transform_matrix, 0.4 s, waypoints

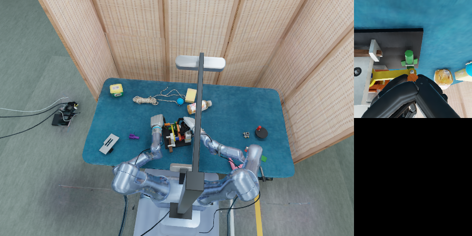R 411 45 103, -25 88 -40, 96 28 2, 49, tips -35 94 119, -52 131 136, -52 87 95, -55 85 65, -70 83 53. L 437 137 80, 21 -67 -71, 96 27 3, 15, tips 19 102 110, 43 111 135, 38 76 82, 48 74 63, 62 70 51. Camera -155 32 1297, 47 2 -88, 8 -100 2
right matrix: -0.128 0.959 -0.254 0.411 0.380 0.284 0.880 0.045 0.916 0.016 -0.401 0.103; gripper: 0.049; thumb: -0.035 0.094 0.119; index: -0.052 0.131 0.136; middle: -0.052 0.087 0.095; ring: -0.055 0.085 0.065; little: -0.070 0.083 0.053
left matrix: -0.169 0.964 0.208 0.437 0.691 0.266 -0.672 0.137 -0.702 0.030 -0.711 0.080; gripper: 0.015; thumb: 0.019 0.102 0.110; index: 0.043 0.111 0.135; middle: 0.038 0.076 0.082; ring: 0.048 0.074 0.063; little: 0.062 0.070 0.051

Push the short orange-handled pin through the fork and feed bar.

right matrix: -0.125 0.959 -0.253 0.415 0.384 0.282 0.879 0.046 0.915 0.012 -0.404 0.104; gripper: 0.000
left matrix: -0.170 0.964 0.207 0.437 0.691 0.266 -0.672 0.137 -0.702 0.029 -0.711 0.080; gripper: 0.000; thumb: 0.019 0.102 0.111
